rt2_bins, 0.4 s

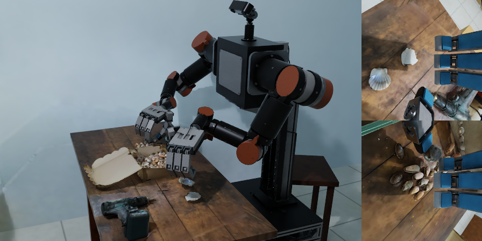R 415 -185 53, 17 -3 -98, -96 -23 -16, 14, tips -98 -67 135, -95 -105 132, -59 -103 113, -34 -119 110. L 480 343 138, -9 -8 -99, 21 97 -10, 14, tips -99 72 131, -88 97 123, -61 110 119, -34 123 112. Camera 948 1675 859, -32 -88 -34, -94 34 0

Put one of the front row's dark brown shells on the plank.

0 129 128 134 128 128 128 232 128 128 128 128 128 128 128 128 128 128 128 128 128 128 128 128 128 128 227 128 128 128 128 128 128 128 128 128 128 128 128
